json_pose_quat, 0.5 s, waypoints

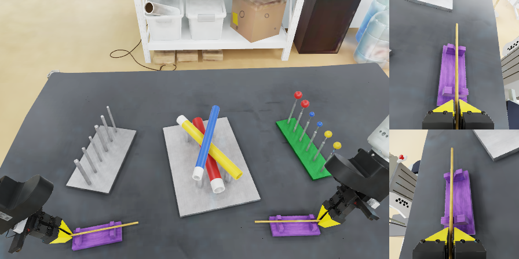R 411 -251 30, -33 51 -80, 92 0 -38, 3. L 391 292 32, -11 -53 -84, -96 -17 24, 4. Camera 183 23 592, 66 -1 -75, -2 -100 -1
{"right": {"position": [0.411, -0.251, 0.030], "rotation": [0.315, -0.706, -0.632, -0.052], "gripper": 0.003}, "left": {"position": [0.391, 0.292, 0.032], "rotation": [0.256, 0.755, -0.591, 0.124], "gripper": 0.004}}

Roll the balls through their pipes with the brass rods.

{"right": {"position": [0.411, -0.252, 0.024], "rotation": [0.315, -0.706, -0.632, -0.050], "gripper": 0.000}, "left": {"position": [0.391, 0.292, 0.027], "rotation": [0.256, 0.755, -0.590, 0.123], "gripper": 0.000}}
